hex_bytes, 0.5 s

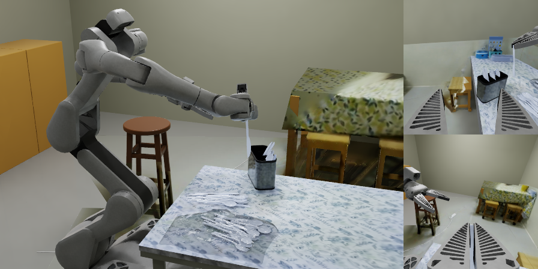R 178 560 1782, 15 36 92, 99 -10 -13, 8. L 64 632 2017, 88 32 -34, -36 -1 -93, 119. Camera 873, 0 34 94, 100 0 0

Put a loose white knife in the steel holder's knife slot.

8A6A1A91867F930A25F56800800800800800800026
